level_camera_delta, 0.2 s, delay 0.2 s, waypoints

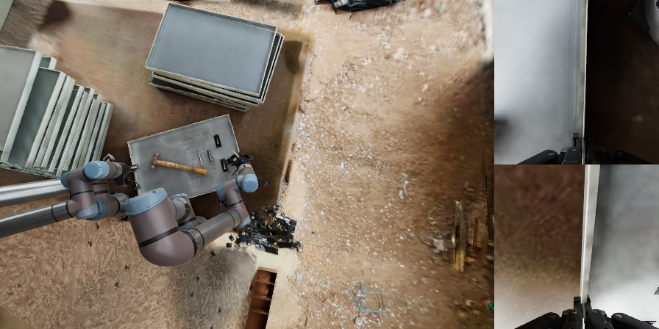R -38 1148 215, -17 78 60, -96 0 -28, 4. L -645 1152 126, -3 99 11, -96 0 -28, 4. Camera 1211, 0 99 13, 100 0 0

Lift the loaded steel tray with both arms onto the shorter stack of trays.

R499495498500507500496 L494496533500507500496
